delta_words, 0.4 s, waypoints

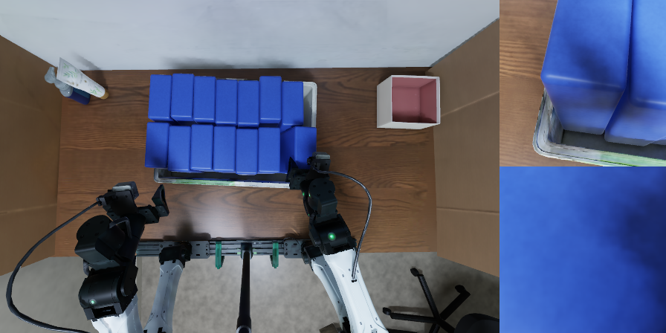R 167 641 53, -9 61 79, 99 16 -1, 68. L -293 568 -37, -8 68 73, 99 1 11, 93. Camera 867, 0 100 6, 100 0 0

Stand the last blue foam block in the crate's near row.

R left 4 down 17 near 2 tipnear 3 ccw 1 tipleft 1 close 12 L right 0 tipaway 0 open 1
